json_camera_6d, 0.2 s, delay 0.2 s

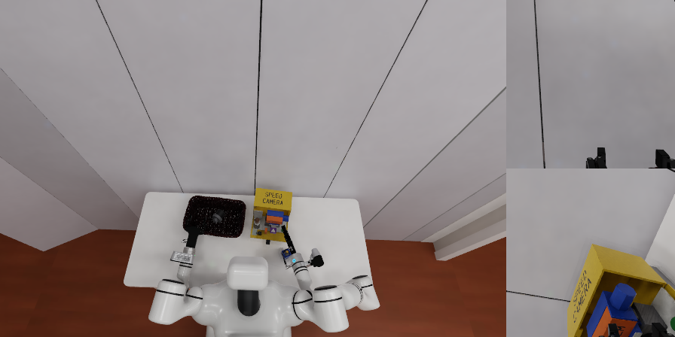R 152 297 1327, -23 -65 73, 32 65 68, 41. L -268 244 1350, 18 -92 34, 98 21 5, 62. Camera 1435, 1 -52 -85
{"right": {"position": [0.152, 0.297, 1.327], "rotation": [0.917, -0.394, -0.059, 0.325, 0.654, 0.683], "gripper": 0.041}, "left": {"position": [-0.268, 0.244, 1.350], "rotation": [0.117, -0.323, -0.939, 0.977, 0.210, 0.049], "gripper": 0.062}}

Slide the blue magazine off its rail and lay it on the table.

{"right": {"position": [0.167, 0.265, 1.356], "rotation": [0.958, -0.249, 0.143, 0.013, 0.535, 0.845], "gripper": 0.042}, "left": {"position": [-0.268, 0.244, 1.350], "rotation": [0.117, -0.323, -0.939, 0.977, 0.210, 0.049], "gripper": 0.062}}
